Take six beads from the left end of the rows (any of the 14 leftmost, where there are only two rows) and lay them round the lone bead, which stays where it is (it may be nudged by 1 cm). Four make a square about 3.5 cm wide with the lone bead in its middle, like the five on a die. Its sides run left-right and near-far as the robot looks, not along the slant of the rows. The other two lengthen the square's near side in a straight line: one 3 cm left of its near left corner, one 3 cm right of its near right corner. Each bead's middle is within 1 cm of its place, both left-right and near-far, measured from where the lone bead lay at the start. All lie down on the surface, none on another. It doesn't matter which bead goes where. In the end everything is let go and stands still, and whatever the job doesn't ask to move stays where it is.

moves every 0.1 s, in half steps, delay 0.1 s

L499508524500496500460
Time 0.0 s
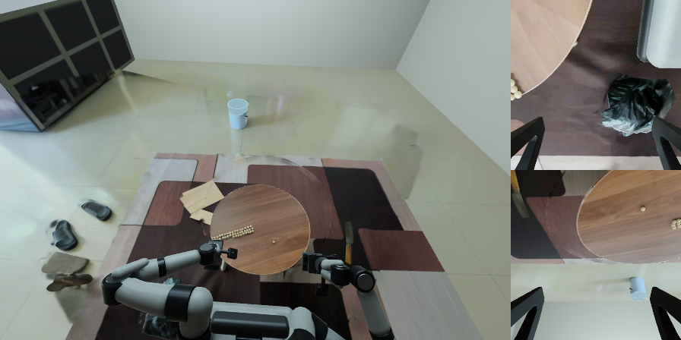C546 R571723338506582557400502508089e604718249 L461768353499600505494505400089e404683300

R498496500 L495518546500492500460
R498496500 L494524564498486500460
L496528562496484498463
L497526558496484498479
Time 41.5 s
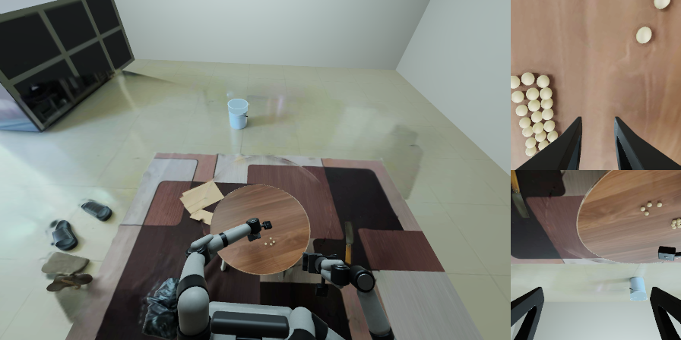C546 R571723338506582557400502508089e604718249 L505792394506599508532506406026e451712335

L454500503496502502500
L450498503494504500500
L428498508492502504500
L444502505494498504500
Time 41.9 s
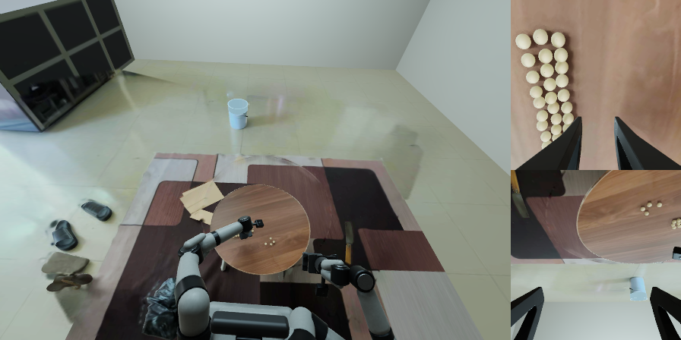C546 R571723338506582557400502508089e604718249 L494791396505600505532504405026e445709334

L450502503
L442502505496502502500
L426502506494500504500
L428504508494500504500
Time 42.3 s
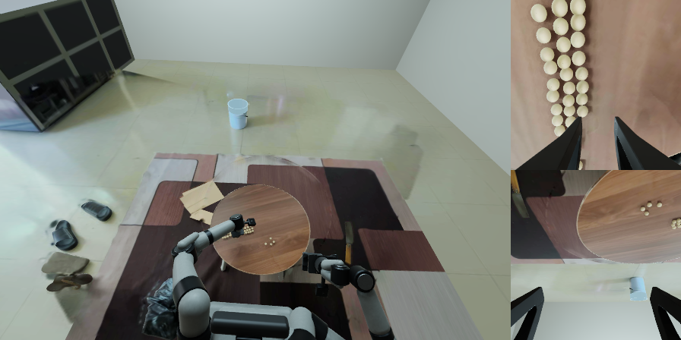C546 R571723338506582557400502508089e604718249 L483792397503600503532502405026e440706333

L438506506
L448506505
L470504500
L476508499496500502500
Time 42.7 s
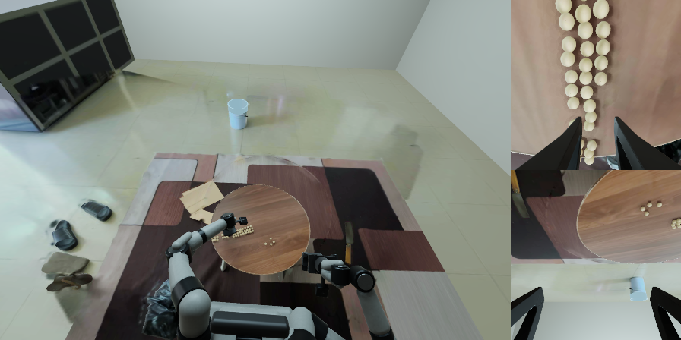C546 R571723338506582557400502508089e604718249 L473792399502600501533500405026e436704332

L478512501
L476514501
L484512499
L490512497
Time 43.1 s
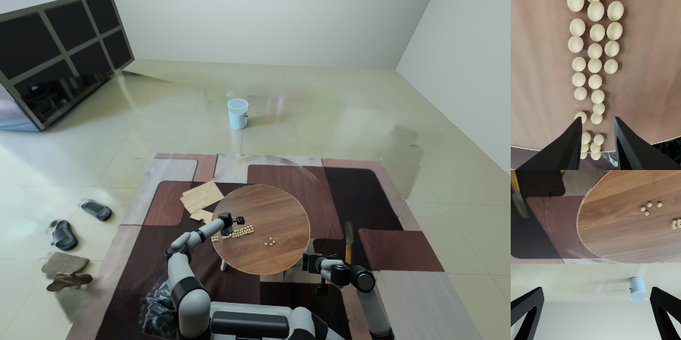C546 R571723338506582557400502508089e604718249 L469793400502600501532500405026e436704331

L492516496
L496516496
L498516496
L502516498
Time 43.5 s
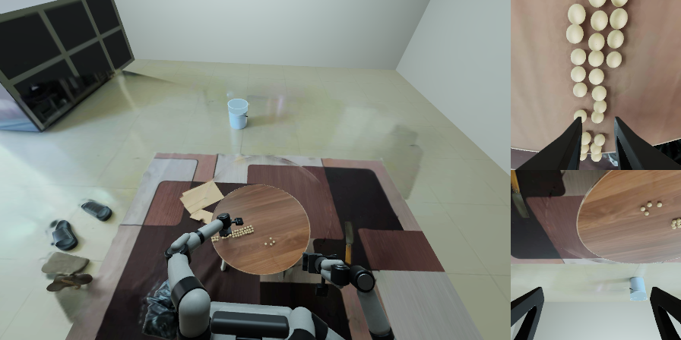C546 R571723338506582557400502508089e604718249 L467796399501600500533499406026e435705331

L502512500
L502506500
hold
hold
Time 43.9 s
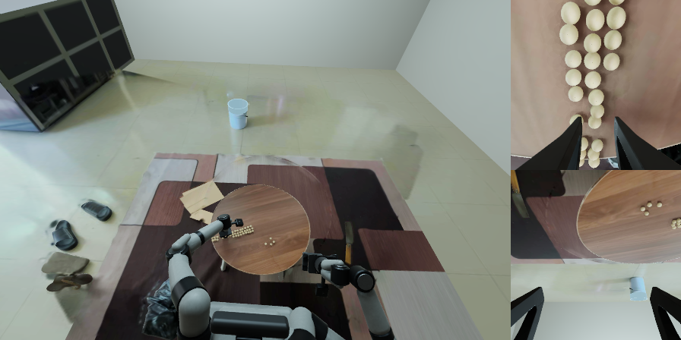C546 R571723338506582557400502508089e604718249 L467798399501600499533499406026e436706331

hold
L500504502500502502491
L502510502500502500491
L502514500500502500494
L500516498
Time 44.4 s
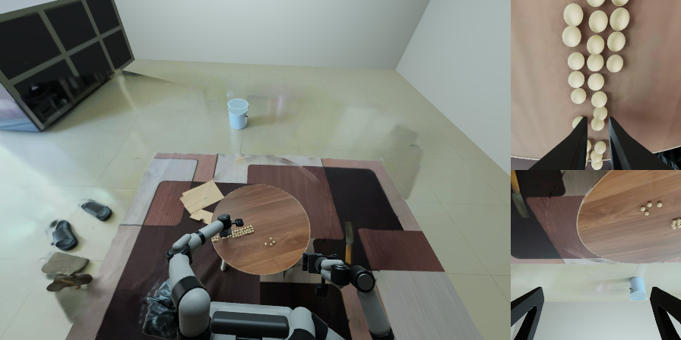C546 R571723338506582557400502508089e604718249 L467799399501600500532499405017e436706331

L500516500
L500514502
L502512502
L500512502
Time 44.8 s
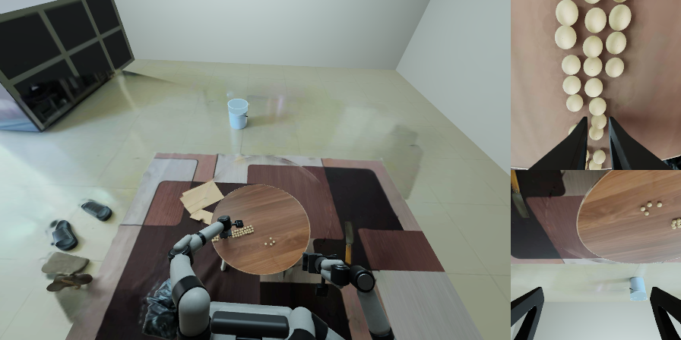C546 R571723338506582557400502508089e604718249 L467802399501600499532499405017e437708331

L500510502
L500506502
hold
hold
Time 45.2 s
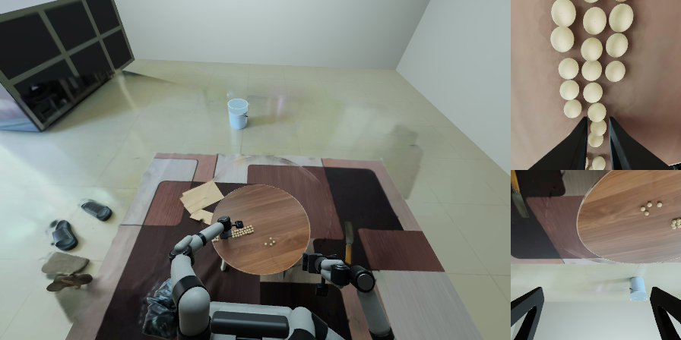C546 R571723338506582557400502508089e604718249 L467803399501600499532499405017e438709331

hold
hold
hold
hold
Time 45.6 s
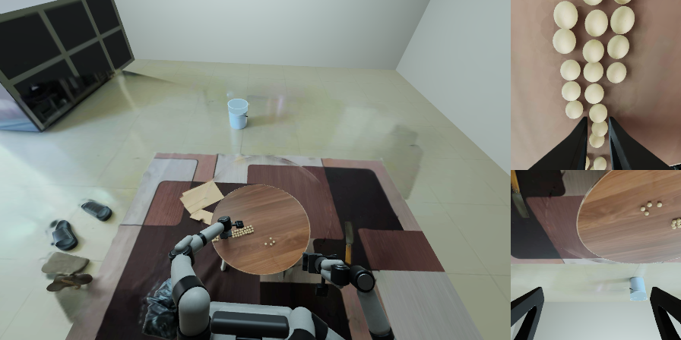C546 R571723338506582557400502508089e604718249 L467803399501600499531499405017e438709331

hold
L500500500500500500489
L500500500500500500489
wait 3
L498478500
L500456500
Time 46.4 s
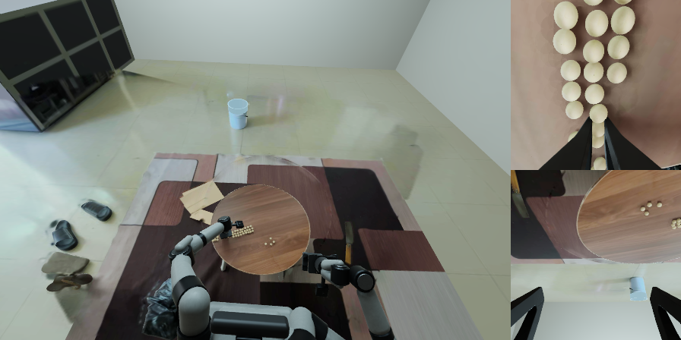C546 R571723338506582557400502508089e604718249 L467803399501600499531499405009e438709331

L500462498
L498484496
L499504486
L499508484494498498500
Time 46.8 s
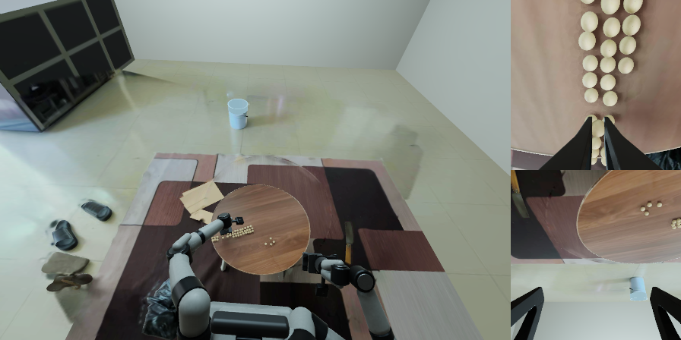C546 R571723338506582557400502508089e604718249 L467796402500600503531503405009e437706332

L499506486
L499504486
L499502490
L502500494
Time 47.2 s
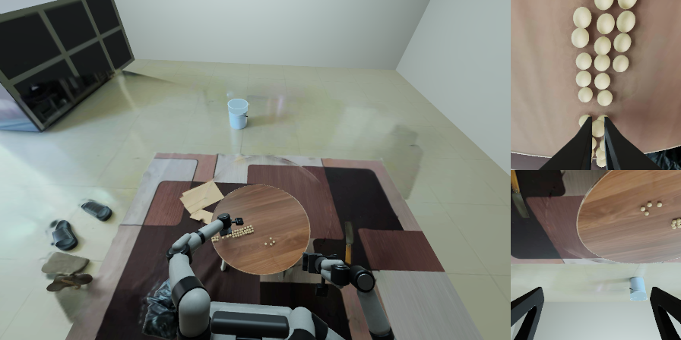C546 R571723338506582557400502508089e604718249 L467797401501600501532501405009e436706331

hold
hold
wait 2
L516484499
L532468500
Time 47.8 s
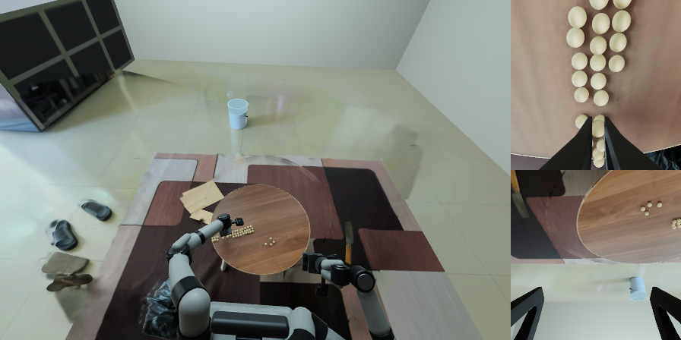C546 R571723338506582557400502508089e604718249 L468797400501600500532499405009e436706331

L556468503504502498500
L574476506506502498500
L574486504506502498500
L574492504506502496500
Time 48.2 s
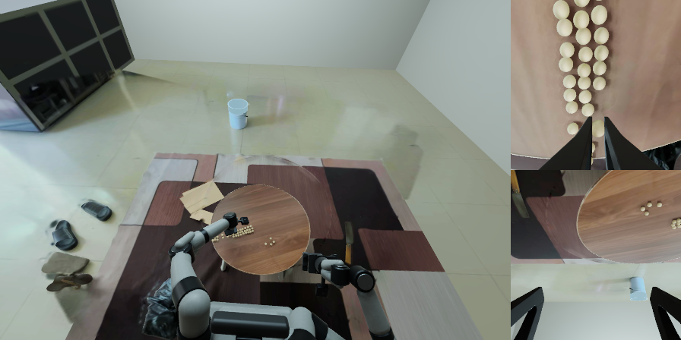C546 R571723338506582557400502508089e604718249 L477792399501600500532500405009e439705333

L574496504508500496500
L580498501508500496500
L558496503
L556496505
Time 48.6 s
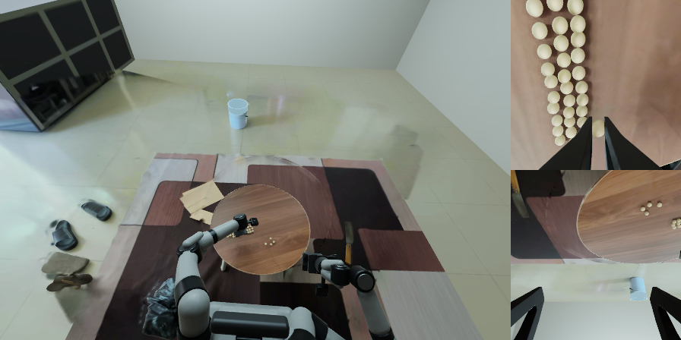C546 R571723338506582557400502508089e604718249 L491792398503600503531502405009e446707335

L559496509506498498500
L579498507508498498500
L554498505508500498500
L549496507508500498500
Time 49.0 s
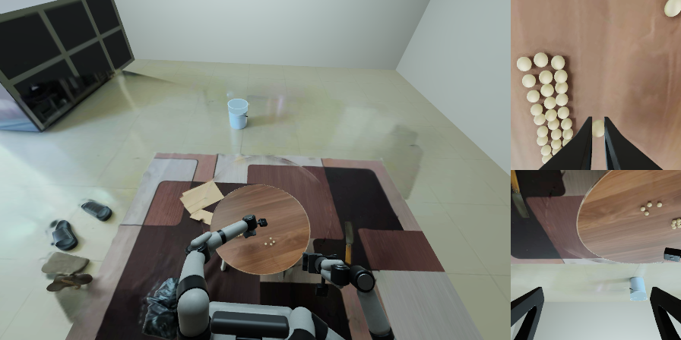C546 R571723338506582557400502508089e604718249 L503792397505600504531502405009e453710336

L551498511508498500500
L575498510508500498500
L558494505506502498500
L551494507508500498500
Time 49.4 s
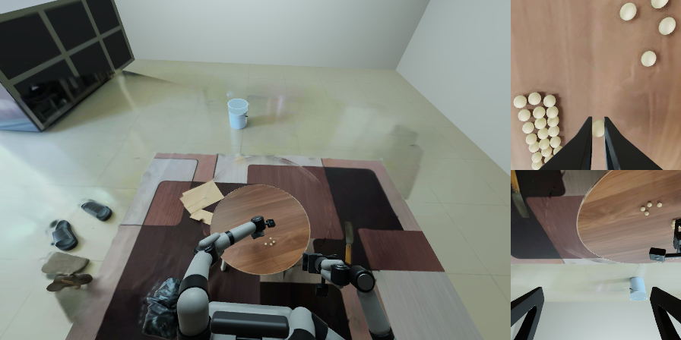C546 R571723338506582557400502508089e604718249 L515792396507600507531504405009e461712336

L551498511508498500500
L571500508508498498500
L556494505506500498500
L552496505506500498500
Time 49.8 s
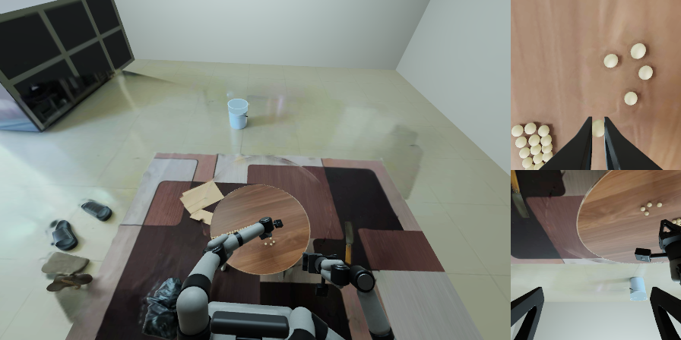C546 R571723338506582557400502508089e604718249 L526792396509599510531506405009e470713336

L553502509506498500500
L562504506506498500500
L576502501506502498500
L566506504506502498500
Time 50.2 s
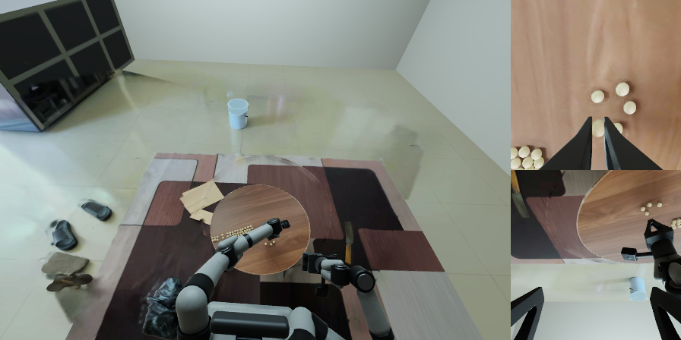C546 R571723338506582557400502508089e604718249 L535793397508599511533508406009e480713335

L548512503
L530518500504500498500
L518520501e523506491
L510522503
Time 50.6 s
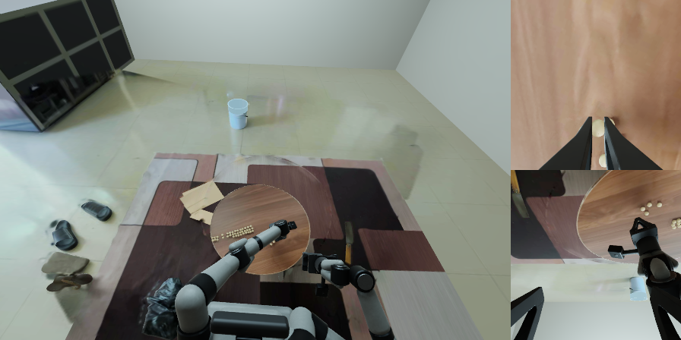C546 R571723338506582557400502508089e604718249 L544796397510599513533509406009e491711332

L504520502
L506510498
L508506502
L502510504
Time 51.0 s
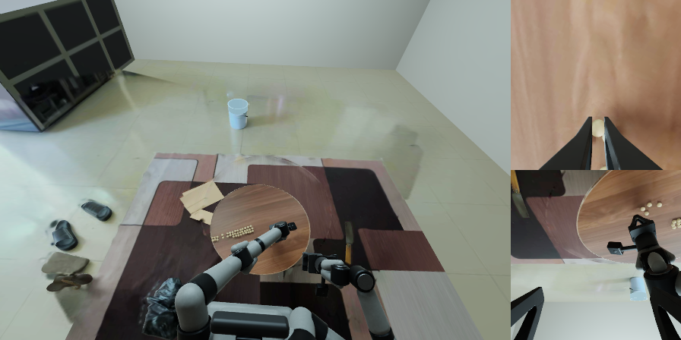C546 R571723338506582557400502508089e604718249 L544799397510599514533510406009e494712331

L502512500e500518496
L504514498e498520496
L504512500
L500510500
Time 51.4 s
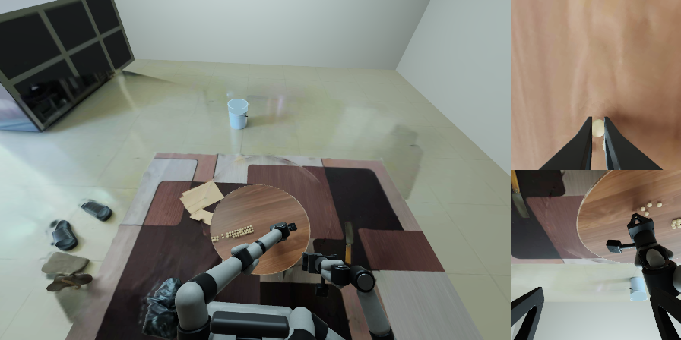C546 R571723338506582557400502508089e604718249 L544801397510599514533510406009e494714331

L506504498
L504500500
hold
hold
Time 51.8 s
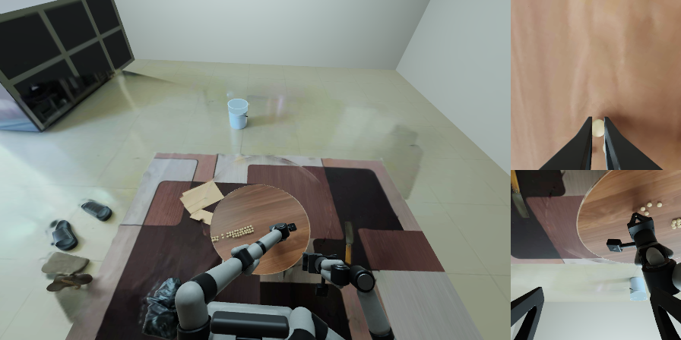C546 R571723338506582557400502508089e604718249 L544802397510598514533510406009e495715331

hold
hold
hold
hold
L500502500500500500519
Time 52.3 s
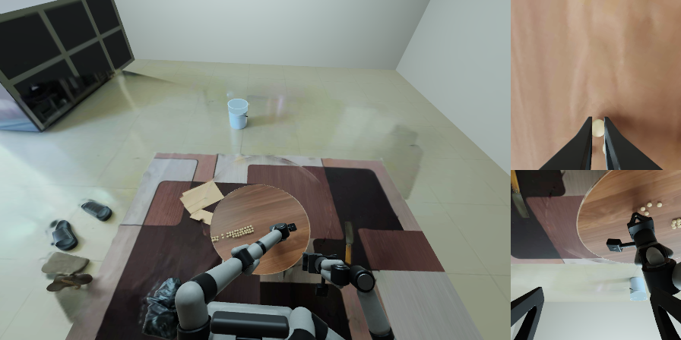C546 R571723338506582557400502508089e604718249 L545802397510598514533510406009e495715331

L500500500502500500519
L500500498500502500513
hold
L496498504
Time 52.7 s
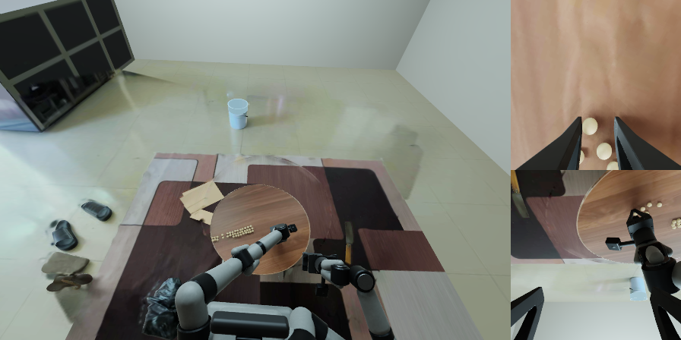C546 R571723338506582557400502508089e604718249 L545802396510599514532510406026e495715331

hold
hold
L500494500
L500486500
